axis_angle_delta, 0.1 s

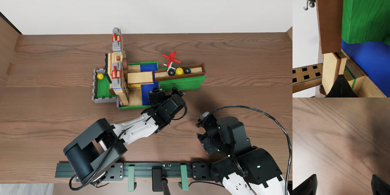R 156 -186 145, 46 19 -87, 53 -84 10, 57. L 351 7 118, 87 13 -48, -45 -20 -87, 0. Camera 60 37 806, 34 2 -94, 0 -100 -2

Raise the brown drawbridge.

right position: 0.0 0.0 0.0
left position: 0.5 1.1 -2.8; rotation: 0.98 0.17 -0.02 5.6
